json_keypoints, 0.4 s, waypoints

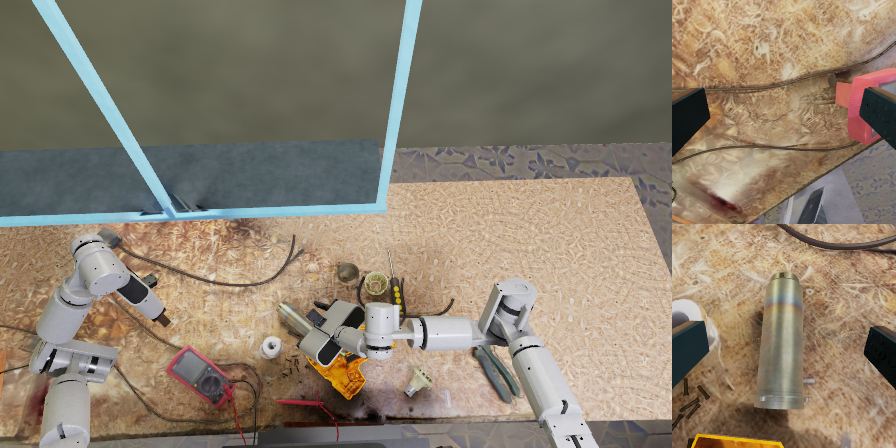R 411 52 86, 46 51 -73, 75 -66 1, 94. L 417 422 189, -5 -3 -100, -63 -78 5, 94. Camera 36 -11 1274, 49 -2 -87, -4 -100 0
{"right": {"points": [356.1, -9.2, 173.7, 368.1, 89.8, 85.9, 453.7, 14.5, 86.7]}, "left": {"points": [422.1, 425.8, 309.2, 381.0, 377.7, 192.5, 452.2, 466.4, 186.4]}}

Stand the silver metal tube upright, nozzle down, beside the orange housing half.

{"right": {"points": [357.1, -5.6, 165.8, 370.9, 91.1, 78.2, 451.2, 21.2, 78.4]}, "left": {"points": [422.3, 425.9, 309.6, 381.2, 377.7, 192.9, 452.5, 466.4, 186.8]}}
